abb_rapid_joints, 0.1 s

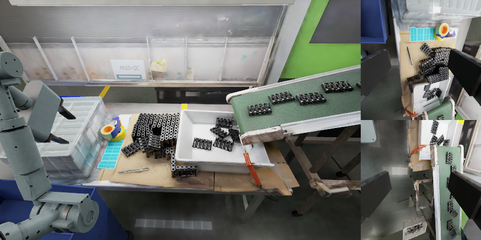R joints 52 41 30 -106 104 122 -29, 457 -383 671, 40 -2 -92, 92 0 40, 88. L joints -157 -105 88 -111 18 130 -82, 650 410 390, 39 -2 -92, 92 1 39, 88. Base. Head 0 42. Camera 215 1 818, 75 1 -66, 0 -100 -1
T_ROB_R: MoveAbsJ [52.0,40.6,29.7,-105.7,103.9,122.4,-29.1], vmax, fine, tool0;
T_ROB_R: g_MoveTo 87.6;
T_ROB_L: MoveAbsJ [-156.8,-105.0,88.1,-110.8,18.2,130.1,-82.3], vmax, fine, tool0;
T_ROB_L: g_MoveTo 87.6;
Set_base [0.0,0.0,0.0];
Set_head [0.0,41.9];

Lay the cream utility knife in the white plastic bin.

Set_base [9.9,0.8,0.4];
